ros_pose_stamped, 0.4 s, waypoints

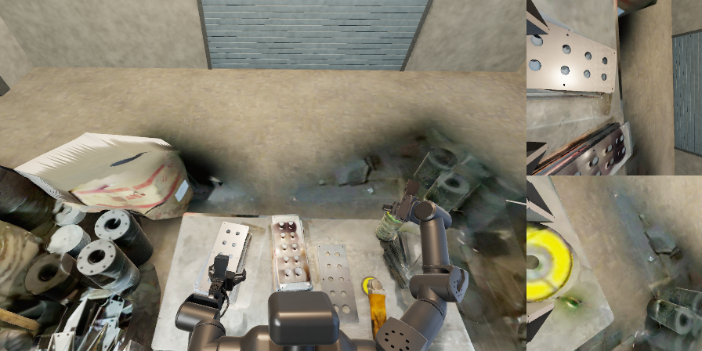R 604 -515 208, 45 -23 -87, -44 -90 1, 87. L 353 223 177, 79 -13 -60, -15 -99 2, 107. Camera -83 76 1264, 65 2 -76, 2 -100 0
right_pose: {position: {x: 0.6044, y: -0.5145, z: 0.2083}, orientation: {x: 0.941, y: -0.219, z: 0.251, w: 0.062}}
right_gripper: {position: 0.0869}
left_pose: {position: {x: 0.3530, y: 0.2228, z: 0.1768}, orientation: {x: 0.891, y: -0.061, z: 0.447, w: 0.041}}
left_gripper: {position: 0.1066}

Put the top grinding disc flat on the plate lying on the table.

right_pose: {position: {x: 0.4985, y: -0.3909, z: 0.1935}, orientation: {x: 0.947, y: -0.189, z: 0.254, w: 0.052}}
right_gripper: {position: 0.0740}
